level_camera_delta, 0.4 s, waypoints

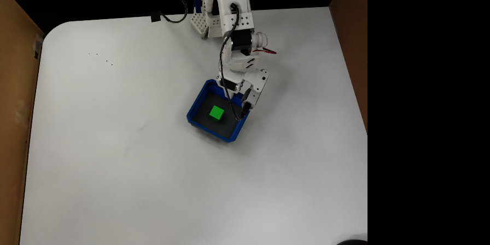R 97 568 268, 3 98 -19, 50 15 85, 4. Camera 625, 0 94 35, 100 0 0

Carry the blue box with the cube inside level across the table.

R571505522498465499496
